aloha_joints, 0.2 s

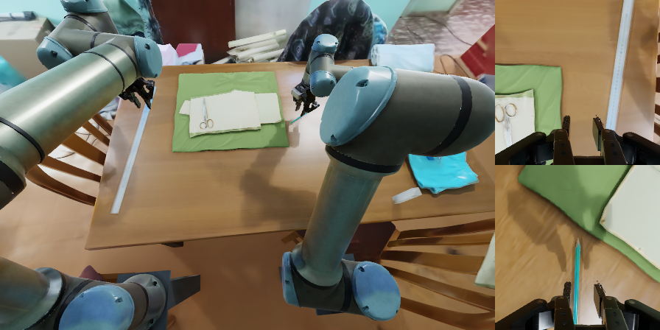R joints 78 -55 88 -123 -91 44, 681 -314 46, 0 0 -100, 82 57 0, 30. L joints 78 -74 91 -108 -90 -12, 607 304 200, 0 0 -100, -1 100 0, 31. Camera 73 0 757, 44 -7 -90, -8 -100 3
[1.353, -1.293, 1.588, -1.881, -1.579, -0.217, 0.35, 1.363, -0.966, 1.540, -2.151, -1.582, 0.772, 0.34]

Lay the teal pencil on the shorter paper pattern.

[1.353, -1.293, 1.588, -1.881, -1.579, -0.217, 0.35, 1.349, -0.969, 1.547, -2.149, -1.581, 0.781, 0.35]
